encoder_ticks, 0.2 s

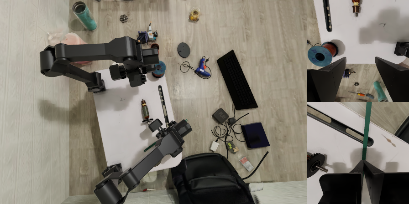R joints 23 103 70 -59 0 -3, 284 -113 55, -4 -2 -100, 43 -90 0, 0. L joints -6 79 70 -82 0 84, 215 209 160, -3 0 -100, -100 -1 3, 56. Camera 253 -23 872, 3 12 -99, 97 -23 0
2307,3219,2843,1376,2049,2013,0,1982,2951,2847,1110,2050,3002,56

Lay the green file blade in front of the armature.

2303,3229,2836,1393,2049,2018,34,1982,2951,2847,1110,2050,3002,57
